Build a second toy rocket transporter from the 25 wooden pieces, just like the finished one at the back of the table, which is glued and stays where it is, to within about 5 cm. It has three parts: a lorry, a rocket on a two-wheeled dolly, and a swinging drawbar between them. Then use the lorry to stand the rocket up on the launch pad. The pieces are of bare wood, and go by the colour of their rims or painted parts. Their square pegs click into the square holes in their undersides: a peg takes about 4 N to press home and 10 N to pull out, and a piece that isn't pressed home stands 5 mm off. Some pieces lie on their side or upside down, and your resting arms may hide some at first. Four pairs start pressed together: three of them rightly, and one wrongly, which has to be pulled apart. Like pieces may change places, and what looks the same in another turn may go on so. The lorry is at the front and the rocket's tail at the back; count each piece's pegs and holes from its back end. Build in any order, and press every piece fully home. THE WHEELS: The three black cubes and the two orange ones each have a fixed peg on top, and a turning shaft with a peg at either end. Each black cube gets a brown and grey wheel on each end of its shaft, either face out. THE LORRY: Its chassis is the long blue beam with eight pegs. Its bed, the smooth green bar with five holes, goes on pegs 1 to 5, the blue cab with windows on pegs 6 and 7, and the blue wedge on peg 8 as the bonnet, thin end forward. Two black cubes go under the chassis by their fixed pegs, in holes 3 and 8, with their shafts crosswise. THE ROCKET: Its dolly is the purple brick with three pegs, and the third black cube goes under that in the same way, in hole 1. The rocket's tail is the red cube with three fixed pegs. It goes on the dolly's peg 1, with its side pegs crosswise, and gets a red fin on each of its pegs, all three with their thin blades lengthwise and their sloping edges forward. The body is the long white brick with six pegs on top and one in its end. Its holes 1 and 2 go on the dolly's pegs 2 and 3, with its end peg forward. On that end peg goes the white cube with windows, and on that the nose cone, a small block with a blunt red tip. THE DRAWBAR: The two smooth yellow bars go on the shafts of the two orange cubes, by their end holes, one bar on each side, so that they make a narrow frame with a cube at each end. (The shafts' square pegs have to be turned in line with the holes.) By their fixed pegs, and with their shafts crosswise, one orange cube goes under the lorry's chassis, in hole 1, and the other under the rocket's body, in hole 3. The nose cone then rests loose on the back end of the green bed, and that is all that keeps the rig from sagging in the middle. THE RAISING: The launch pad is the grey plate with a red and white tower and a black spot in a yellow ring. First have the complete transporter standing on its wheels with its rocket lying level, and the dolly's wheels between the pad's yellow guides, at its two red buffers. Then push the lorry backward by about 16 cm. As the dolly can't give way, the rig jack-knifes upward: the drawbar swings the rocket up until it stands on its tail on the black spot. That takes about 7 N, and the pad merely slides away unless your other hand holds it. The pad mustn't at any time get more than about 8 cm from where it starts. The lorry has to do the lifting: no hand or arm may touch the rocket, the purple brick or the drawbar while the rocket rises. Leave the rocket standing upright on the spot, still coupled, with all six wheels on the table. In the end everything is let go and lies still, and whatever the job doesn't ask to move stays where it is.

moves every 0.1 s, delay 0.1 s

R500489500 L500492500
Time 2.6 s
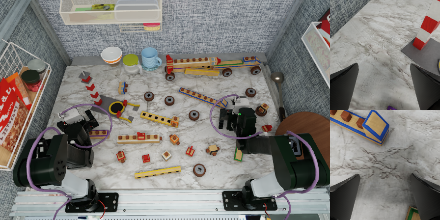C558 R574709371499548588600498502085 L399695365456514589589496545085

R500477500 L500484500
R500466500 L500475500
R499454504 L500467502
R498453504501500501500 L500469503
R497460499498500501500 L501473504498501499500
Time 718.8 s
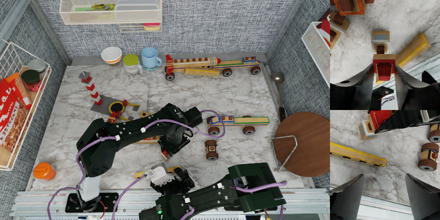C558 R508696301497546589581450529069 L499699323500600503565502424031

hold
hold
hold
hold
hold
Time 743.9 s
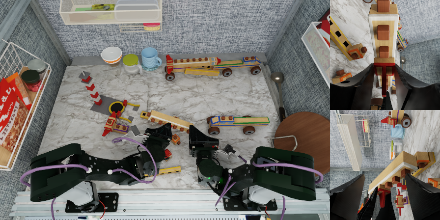C558 R525679340503500600505600499070 L498678345507510599540408506031

R489493503502496505500 L500479499507492470490
R491494502501496504500 L499484499506492471490
R492494502501497504500 L499487499505492473490
R492494502501497504500 L498487499505493474490
R492494502501497503500 L497487498505494476490
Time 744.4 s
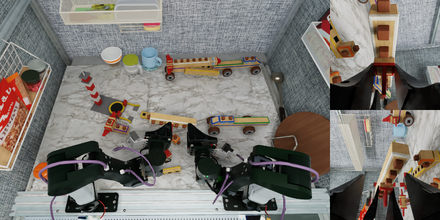C558 R523678341502500600503600500070 L499679345502504600517402504031

R492495502501497503500 L497490498504495480490
R492494502501497503500 L496491498503496484490
R492494502501497503500 L496492498503496486490
R492495502501497503500 L496491498503496488490
R492495502501497503500 L497491498503496490490
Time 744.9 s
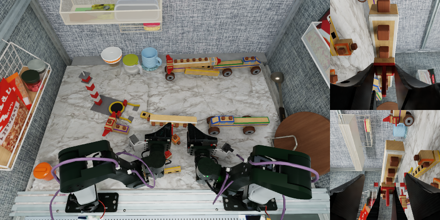C558 R523678341502500600503600500070 L499680345501503600508400503031

R492495502501497503500 L497489498502497491490
R492495502501497503500 L497487498502497491490
R492494502501497503500 L497487498502497491490
R493495502501497503500 L497487498502497492490
R495496501501498502500 L497488498502497492490
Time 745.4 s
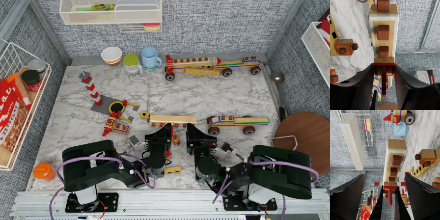C558 R522678341501500600501600500070 L499681346501502600507400502031

R497498501 L497487498502497492490
R497498501 L497487498502497492490
R497498501 L497487498502497492490
R497498500 L497487498502497492490
R497498500 L497487498502497492490
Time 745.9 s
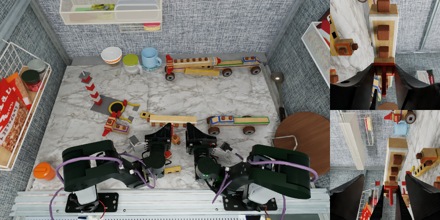C558 R522678341501500600501600500070 L499681346500502600506400502031

R497498500 L497488498502498493490
R497498500 L498489498502498494490
R498498500 L499491499501499495490
R498498500 L499493499501499497490
R498498500 L500494500
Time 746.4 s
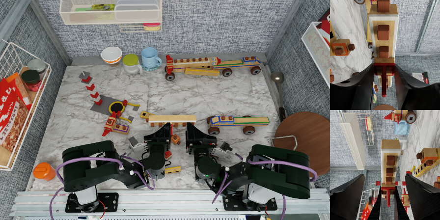C558 R522677341501499600500600501070 L498679345498501600502400501031

R498498500 L500494500
R498498500 L501494500
R498498500 L501494500
R498498500 L501494500
R498498500 L501494500
R498498501 L501494500
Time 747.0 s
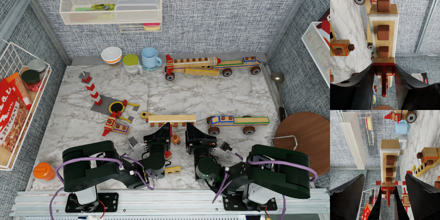C558 R522677341500499600500600501070 L498679345498501600501400501031

R499499501 L501494500
L501495500
L501497500
L502498500
hold
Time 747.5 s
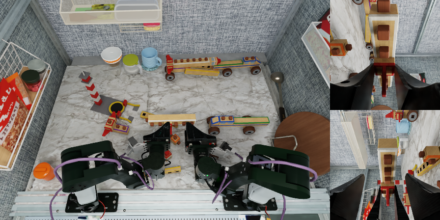C558 R521677341500499600499600501070 L498678345498501600500400501031

hold
hold
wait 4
R494501506
R488501512500499500500
R482501517
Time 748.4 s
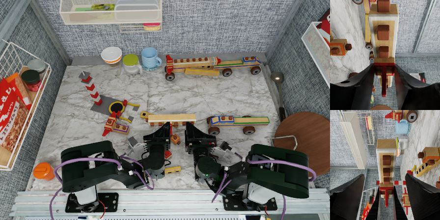C558 R521677342500499600500600501070 L498678345498500600500400500031

R480500517501498501500
R480499515502498501500
R482499513501498501500
R487497510
R489495508501498502500
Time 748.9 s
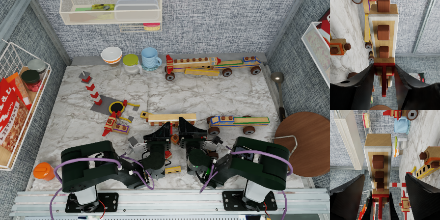C558 R514679349500499600501600501070 L498677345498500600499400500031

R491498507
R491500507
R491499506
R492499505
R492500505
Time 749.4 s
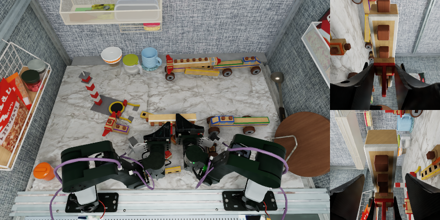C558 R511677352499498600499600502070 L498677345498500600499400500031

R493502505
R494502504
R496503502
R498503501
R499502500
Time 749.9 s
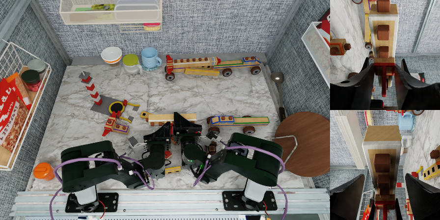C558 R510677353499497600498600503070 L498677345498500600500400500031

R499502500
R499502500
R498502500
R498502500
R499502500
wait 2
R499501500500500500460
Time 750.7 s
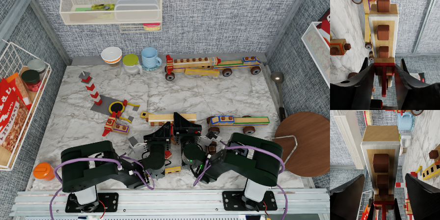C558 R510678353499498600499600502070 L498677345498500600500400500031

R499501500500500500460
R499501500500500500460
R499501500500500499468
R499501500500500499468
R499501500500500499468
